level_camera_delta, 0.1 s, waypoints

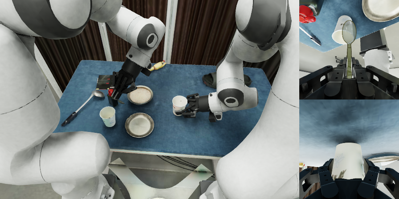R 146 697 530, -81 53 25, -32 -3 -95, 59. L -138 562 494, -52 68 -51, 73 5 -68, 9. Camera 746, 0 77 64, 100 0 0

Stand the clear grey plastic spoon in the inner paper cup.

R499487437504486502501 L441487471484505507491
